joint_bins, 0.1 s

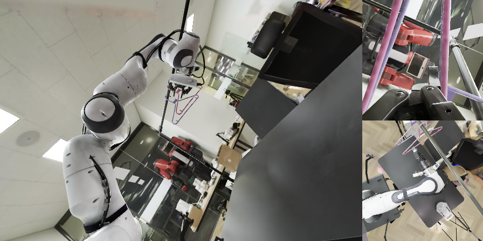R joints -28 34 13 -68 80 78 -35, 700 44 632, 6 100 0, -38 2 93, 38. Camera 24 -481 378, 68 71 19, 47 -23 -85

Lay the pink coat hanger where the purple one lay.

128 128 128 128 128 128 128 115
